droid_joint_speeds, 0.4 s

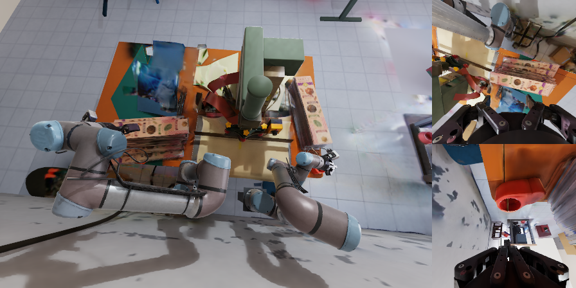R joints -109 -91 -146 -4 35 57, 248 -694 177, 0 -87 -50, 100 0 0, 1. L joints -6 -62 -77 -130 67 65, 258 418 558, 41 -3 -91, -30 94 -16, 87. Camera 46 -2 1182, 28 6 -96, 9 -100 -3

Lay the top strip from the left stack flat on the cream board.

[0.00, 0.00, 0.00, 0.00, 0.00, 0.00, 1.00, -0.15, -0.55, 0.07, 0.46, 0.23, -0.91, 0.01]
